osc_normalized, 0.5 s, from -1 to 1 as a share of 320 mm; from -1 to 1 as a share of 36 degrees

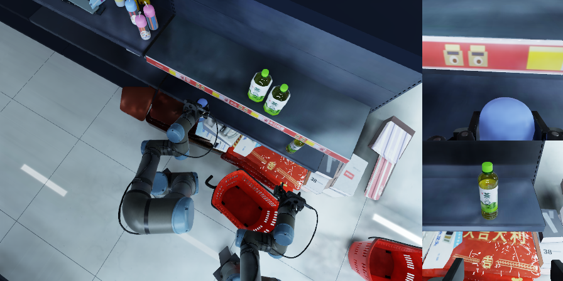R 494 -145 812, 72 26 -64, 34 -94 0, 88. L 441 478 855, 77 33 -54, 40 -91 2, 54. Camera 127 34 1993, 18 22 -96, 76 -65 0

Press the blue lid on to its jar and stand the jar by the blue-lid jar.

[0.000, 0.000, 0.000, 0.000, 0.000, 0.000, -0.99, -0.132, 0.360, 0.153, -0.009, -0.024, -0.010, 0.70]
